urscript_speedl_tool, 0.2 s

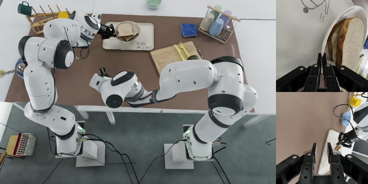R -187 927 552, -29 61 73, -23 -79 57, 24. L -158 1053 949, 62 75 25, 68 -67 30, 5. Camera 1125, 1 90 43, 100 -1 0

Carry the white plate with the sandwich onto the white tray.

speedl(in_tool([0.000, 0.000, 0.000, 0.00, 0.00, 0.00]), a=5) # right
rq_move(186) # right
speedl(in_tool([0.003, -0.037, 0.054, 0.00, 0.00, 0.00]), a=5) # left
rq_move(255) # left
